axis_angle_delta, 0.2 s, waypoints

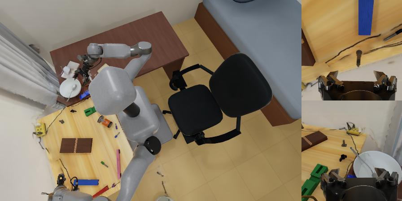R 294 -456 152, 76 29 -58, 36 -93 1, 88. L 636 148 94, 45 -33 -83, 47 88 -9, 88. Camera -7 210 1188, -13 -28 -95, -90 43 0

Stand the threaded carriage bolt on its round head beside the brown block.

left position: 0.1 0.6 -0.1; rotation: 0.86 0.01 -0.52 7.3
